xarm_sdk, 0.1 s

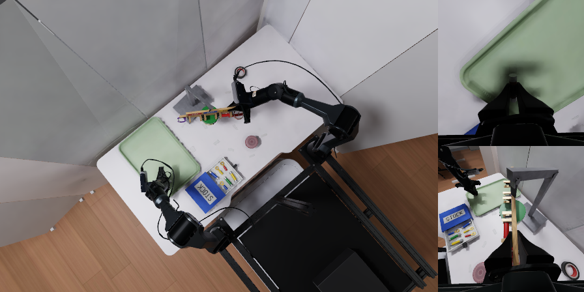R 379 -91 232, 39 64 -66, 85 -53 0, 8. L 344 344 34, 12 -8 -99, 80 -58 15, 13. Camera 179 144 1284, 10 -9 -99, -65 -76 0
right.set_servo_cartesian([379.0, -91.3, 232.3, -179.7, -48.5, 58.0])
right.set_gripper_position(68)
left.set_servo_cartesian([344.0, 343.6, 34.3, 171.4, -0.4, 54.1])
left.set_gripper_position(108)

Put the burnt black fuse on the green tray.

right.set_servo_cartesian([379.0, -91.3, 232.3, -179.7, -48.4, 57.9])
right.set_gripper_position(0)
left.set_servo_cartesian([340.6, 343.6, 23.7, 171.9, 0.3, 54.2])
left.set_gripper_position(0)
